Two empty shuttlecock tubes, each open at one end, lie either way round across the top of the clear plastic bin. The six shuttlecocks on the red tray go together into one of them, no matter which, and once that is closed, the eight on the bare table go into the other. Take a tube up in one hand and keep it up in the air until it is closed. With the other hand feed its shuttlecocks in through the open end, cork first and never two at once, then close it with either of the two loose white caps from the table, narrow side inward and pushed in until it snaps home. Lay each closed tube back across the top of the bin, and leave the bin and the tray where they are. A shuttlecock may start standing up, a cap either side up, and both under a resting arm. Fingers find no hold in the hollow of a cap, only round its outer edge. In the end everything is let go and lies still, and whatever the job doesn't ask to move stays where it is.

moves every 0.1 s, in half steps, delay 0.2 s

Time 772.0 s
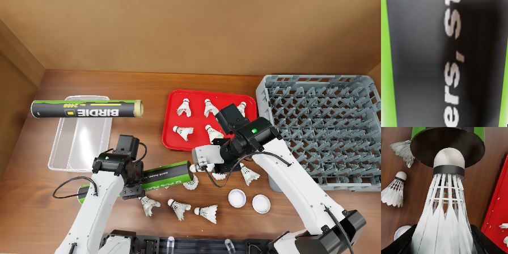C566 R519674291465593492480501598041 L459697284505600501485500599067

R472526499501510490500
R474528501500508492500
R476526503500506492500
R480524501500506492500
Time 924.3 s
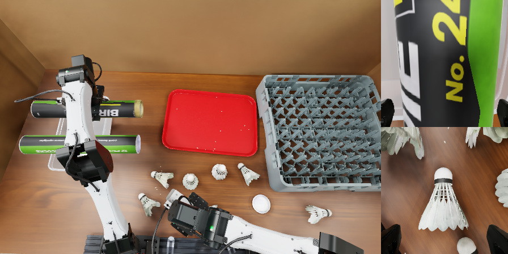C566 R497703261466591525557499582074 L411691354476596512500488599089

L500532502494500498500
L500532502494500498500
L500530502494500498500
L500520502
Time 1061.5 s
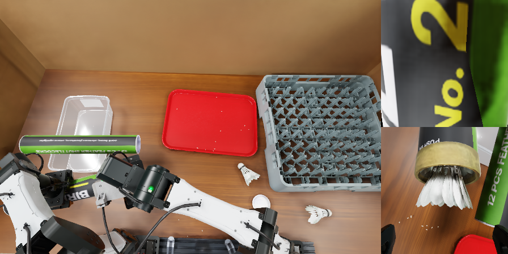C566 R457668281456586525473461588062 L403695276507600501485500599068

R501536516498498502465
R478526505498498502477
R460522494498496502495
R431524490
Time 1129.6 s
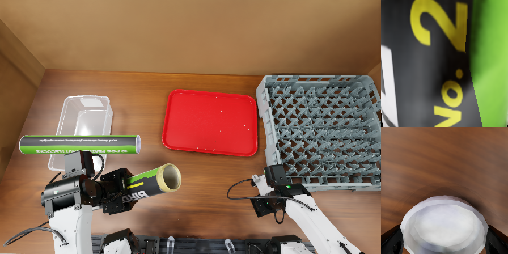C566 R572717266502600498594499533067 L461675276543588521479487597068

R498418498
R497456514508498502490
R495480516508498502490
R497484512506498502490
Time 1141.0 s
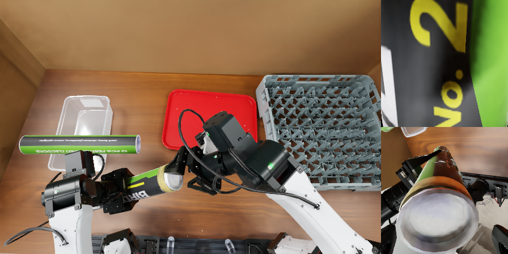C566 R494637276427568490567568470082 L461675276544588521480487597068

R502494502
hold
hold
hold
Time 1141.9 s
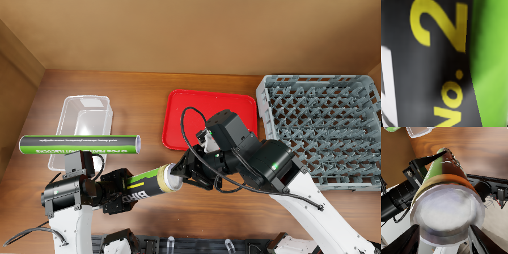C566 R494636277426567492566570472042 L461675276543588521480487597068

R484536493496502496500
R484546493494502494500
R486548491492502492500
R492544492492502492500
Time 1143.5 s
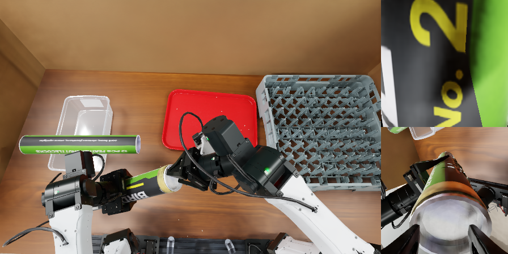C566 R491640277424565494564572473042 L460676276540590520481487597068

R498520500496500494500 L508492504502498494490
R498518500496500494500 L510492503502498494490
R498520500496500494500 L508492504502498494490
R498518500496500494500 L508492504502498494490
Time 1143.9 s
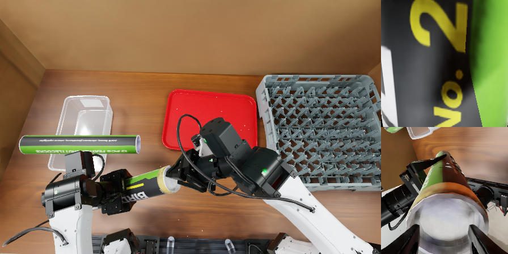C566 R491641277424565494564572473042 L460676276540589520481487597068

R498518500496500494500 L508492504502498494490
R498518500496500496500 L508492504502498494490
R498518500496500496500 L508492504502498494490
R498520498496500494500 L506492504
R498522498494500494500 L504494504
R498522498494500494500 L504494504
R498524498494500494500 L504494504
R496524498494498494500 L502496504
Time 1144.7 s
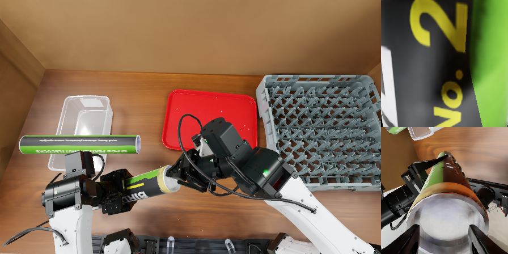C566 R491641277424565495564572473042 L460676276541589520480487597068

R496526498494498492500 L502496502
R496526498494498492500 L502496502
R496526498494498492500 L502496502
R496526498494498492500 L502496502
R496526498494498494500 L502496502
R496526498494498494500 L502496502
R496526498494498492500 L502496502
R496526496494498492500 L502496502
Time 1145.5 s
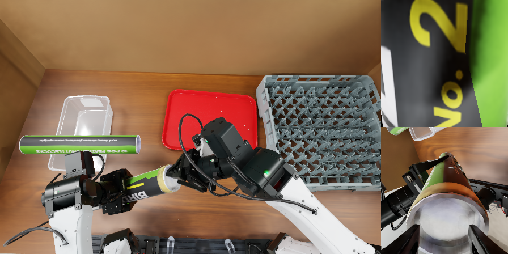C566 R491640277424565495563572473042 L460676276542589520480487597068

R496526496494498494500 L502496502
R516496501494498494518 L500496502
R536468504492498492518 L500496502
R533464520496496496509
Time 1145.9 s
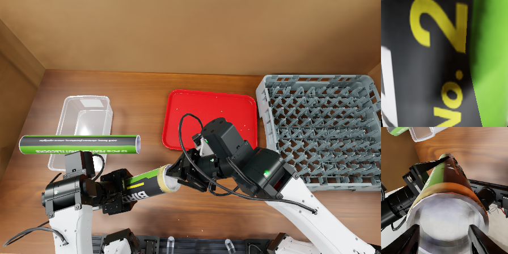C566 R492640277424565495564572472047 L461676276542588520479487597068

R522470537504496504500 L488510497498502508490
R518478545508498506500 L478522491495502516490
R518478541508498506500 L475524489495504520490
R514474539508498508500 L475524487493506520490
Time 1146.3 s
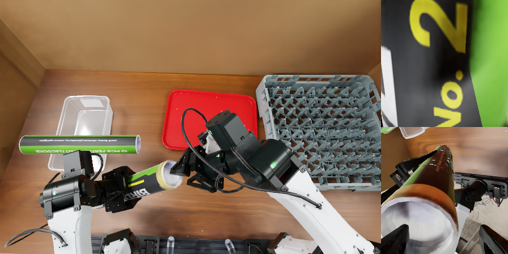C566 R496639277428569490568567469060 L464672278550583524477486596068

R512470537511500509500 L475524487493504520490
R512466533511500509500 L475524489495504520490
R514462529511498511500 L476524491493502518490
R514458529511498511500 L480522491493500514490
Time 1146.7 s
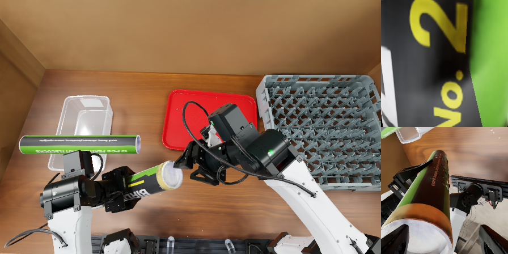C566 R498640281429570489569565468060 L464672278549584524478485596068

R511460523511498511500 L484520491493500510490
R507462518511498511500 L490516493492498508490
R505462512511498511500 L494510496494500504490
R505462512509500512500 L496506498
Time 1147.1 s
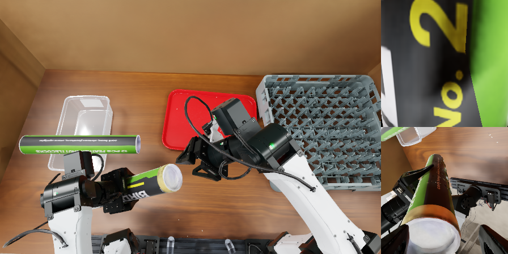C566 R499640284430570489569565469060 L462674276544587522480485597068

R505462512509500512500
R505462512509500512500
R505470510507500510500
R502482504504500506500
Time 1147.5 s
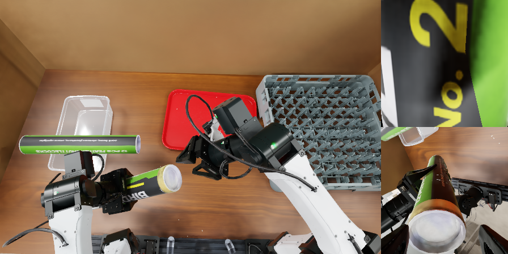C566 R499638285428569491568567470060 L461675276543588521480486597068

R502490502
R502494500
R502494500
hold
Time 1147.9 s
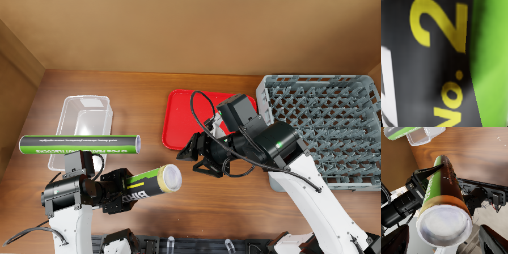C566 R499636285426567491566569471060 L461675276543588521480487597068

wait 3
R500498500502500500530 L484474507512500507490
R500498500502500500530 L467450512521500517490
R502498500500500500514 L461442514525500519490
L447434527529502527490
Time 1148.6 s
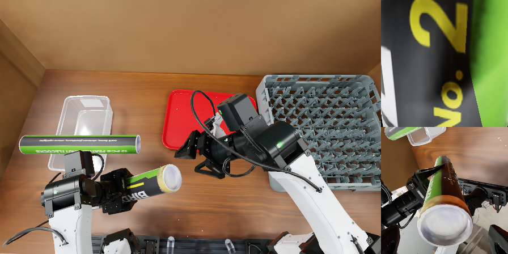C566 R499636285426567491566569471083 L460674276542588521480486597068

L442434531528502529490
L436430537528504533490
L432438544520504531490
L430446550514504531490
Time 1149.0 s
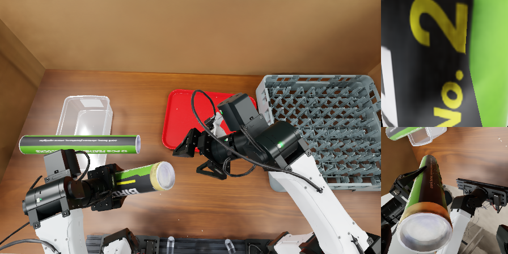C566 R500635285426567492566569471090 L452664281532588534481470594068

L427450554512502531490
L444462537509502526490
L444464541507502526490
L439464553505500526490
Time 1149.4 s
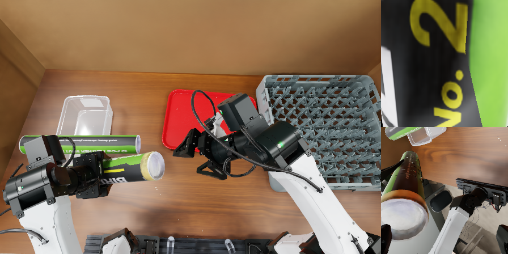C566 R500636285426567492566569471090 L443658288523590537486466593068

L429464566501500528490
L446472549501500524490
L449476551501500524490
L445478559499500524490
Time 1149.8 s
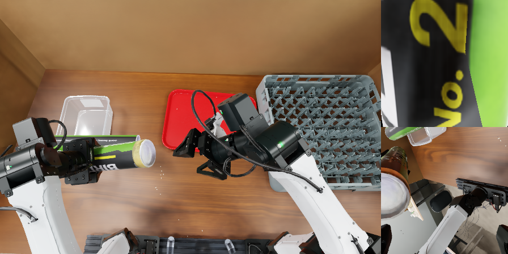C566 R500636285426567492566569471090 L437656296517592535488466593068

L440480573497500524490
L455486552499500520490
L459492550497500522490
L459492560499500524490
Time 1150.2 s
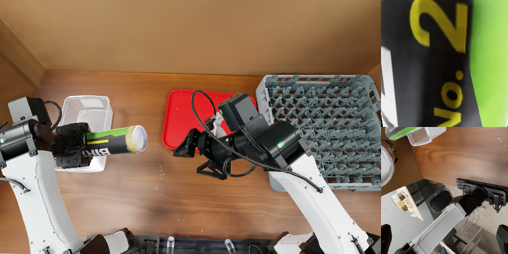C566 R500635285426567492566569471090 L429655306511594532490469594068

L452498577497500526490
L461500556497498520490
L461502558499496522490
L459500566501496524490
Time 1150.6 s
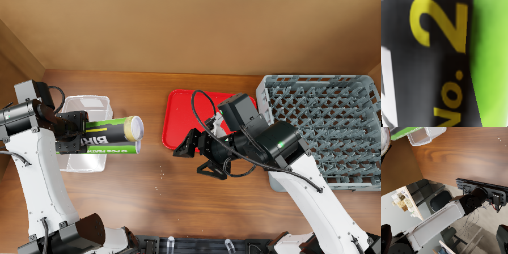C566 R500635285426567492566569471090 L424658315505596528494472596068

L456506580499496526490
L463506560499496522490
L465510558501494522490
L465508564503494524490
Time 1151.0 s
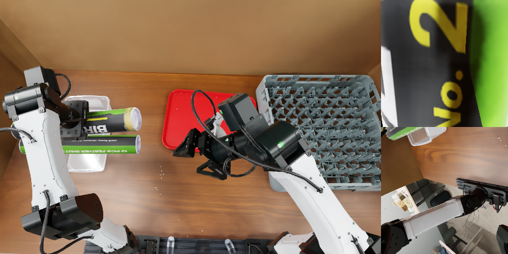C566 R500635285426567492566569471090 L420663326498597523497477597068

L462514578501494526490
L469512558499496522490
L471518556499494522490
L471516562503494524490
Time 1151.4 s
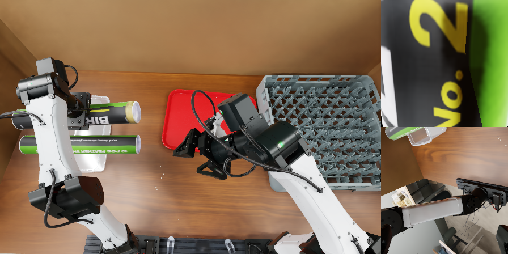C566 R500635285426567492566569471090 L417668336491597521499479598068

L470522576503494528490
L475518555501496522490
L475526549499494520490
L475530549501494520490
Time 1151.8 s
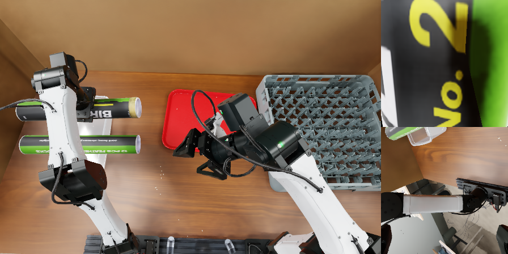C566 R500635285426567492566569471090 L415674343485597519500481598068

L475538553499494522490
L480530541499496518490
L481528529499496514490
L481518521501496512490
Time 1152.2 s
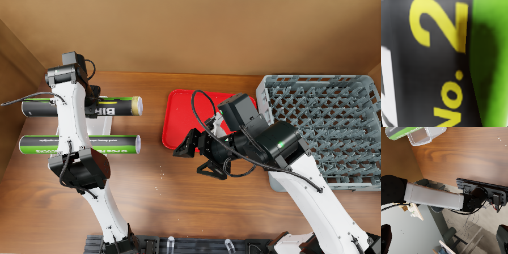C566 R500635285426567492566569471090 L413684350481597514501486599068

L481516521501496512490
L483518519501496510490
L483514519501496510490
L483508517503496510490
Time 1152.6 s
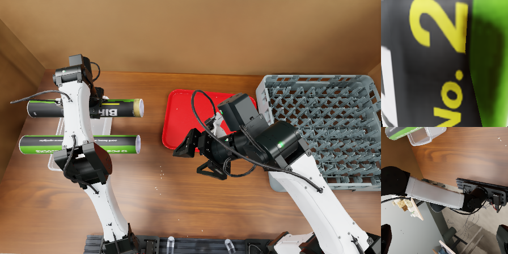C566 R500635285426567492566569471090 L413689352480597511501489599068

L483504515503496510490
L485502513503496510490
L485504515503496510490
L483506515503496510490
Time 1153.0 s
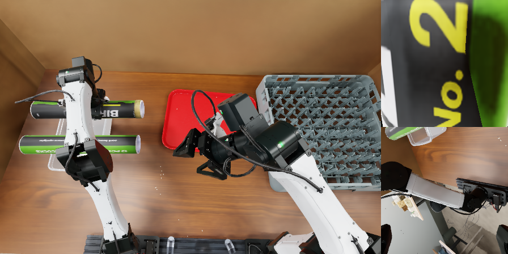C566 R500635285426567492566569471090 L412693352481598509501491600068

L483500515503496510490
L483494515505496510490
L485492513504498508490
L486492509504498508490
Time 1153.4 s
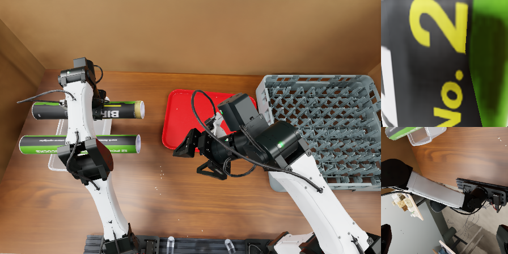C566 R500635285426567492566569471090 L412695353480598508501492600068

L486492509504498508490
L488492509502498508490
L488492507502498508490
L490494505502498506490
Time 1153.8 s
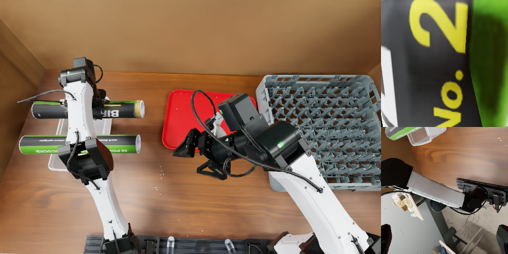C566 R500635285426567492566569471090 L412695353480598509500491600068

L494496500
L496496500
L498496502
L498496502
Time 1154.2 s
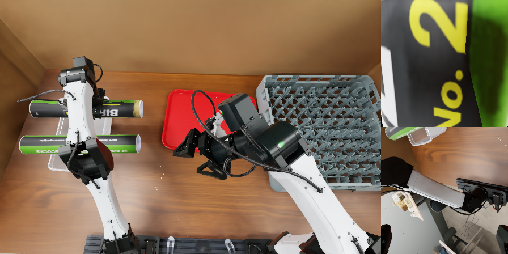C566 R500635285426567492566569471090 L410694354477597509500491600068

L500496502
hold
L500498502500500500522
L500498500500500500522
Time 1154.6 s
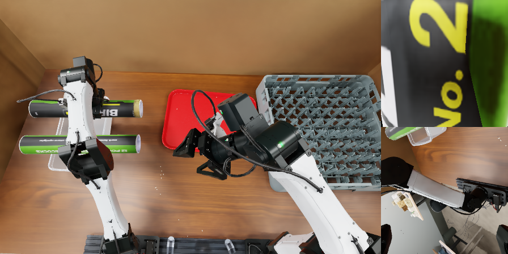C566 R500635285426567492566569471090 L410694354477597509500491600068

L500500500500500500519
L504508496
L512464491504500500500
L517422487512500503500
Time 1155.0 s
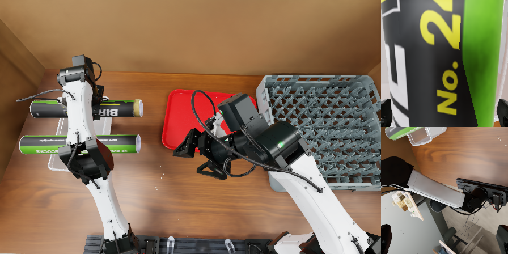C566 R500635285426567492566569471090 L410693355476596511500489599089

L523378487524500507500
L527338489539502510500
L521364485530500508500
L513418487518500505500
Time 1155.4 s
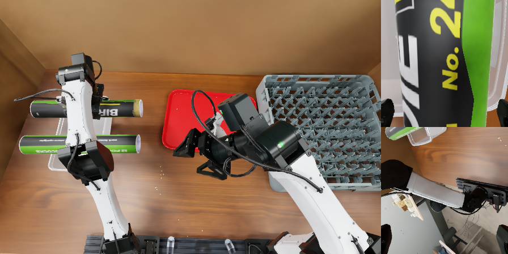C566 R500635285426567492566569471090 L412682354474595517500482598089

L506474494
L506496496
L506496496
L506496496
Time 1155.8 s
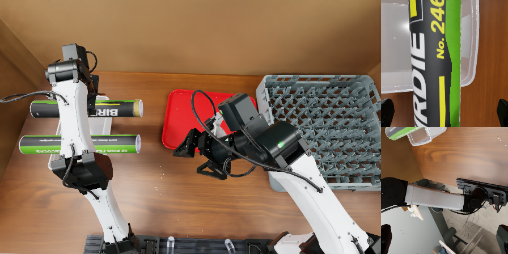C566 R500635285426567492566569471090 L413672353471593525500474597089

L506496496
L506496496
L504494498
L502492498
L502490498
L500490498
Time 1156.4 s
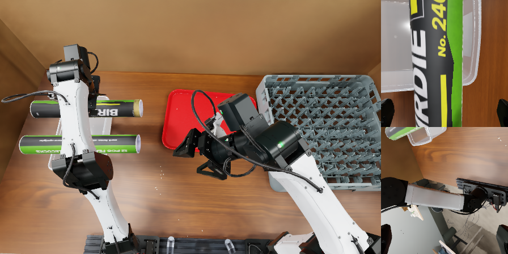C566 R500635285426567492566569471090 L413673353472593524501475597089

L500490498
L502492498
L500494498
hold
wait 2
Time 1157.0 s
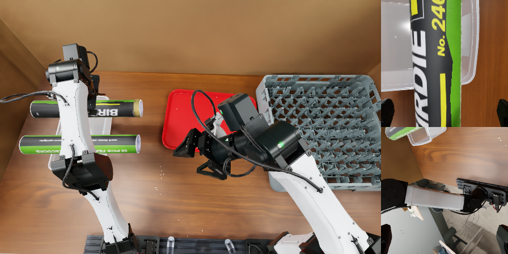C566 R500635285426567492566569471090 L413671353471593525501474597089

hold
hold
hold
hold
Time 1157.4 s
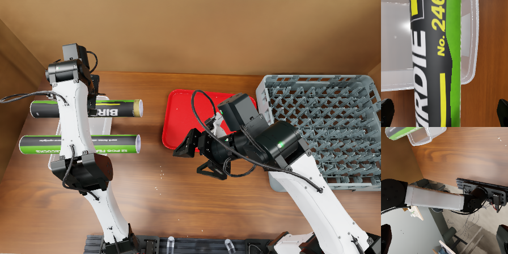C566 R500635285426567492566569471090 L413671353471592525501474597089

hold
hold
hold
hold
